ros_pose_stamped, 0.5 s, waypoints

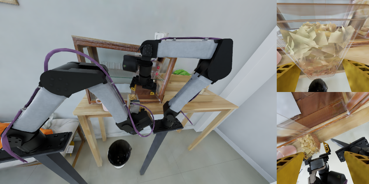R 138 -168 172, 33 -18 -93, -47 -88 1, 92. L 144 -119 29, 97 -17 -16, -17 -99 0, 92. Camera -246 -9 409, 81 -28 -52, -24 -96 13
right_pose: {position: {x: 0.1376, y: -0.1679, z: 0.1721}, orientation: {x: 0.953, y: -0.237, z: 0.183, w: 0.049}}
right_gripper: {position: 0.0921}
left_pose: {position: {x: 0.1437, y: -0.1193, z: 0.0291}, orientation: {x: 0.758, y: -0.065, z: 0.647, w: 0.053}}
left_gripper: {position: 0.0924}

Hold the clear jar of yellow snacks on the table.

right_pose: {position: {x: 0.1375, y: -0.1679, z: 0.1720}, orientation: {x: 0.953, y: -0.237, z: 0.183, w: 0.049}}
right_gripper: {position: 0.0930}
left_pose: {position: {x: 0.1441, y: -0.1187, z: 0.0298}, orientation: {x: 0.757, y: -0.064, z: 0.648, w: 0.052}}
left_gripper: {position: 0.0526}
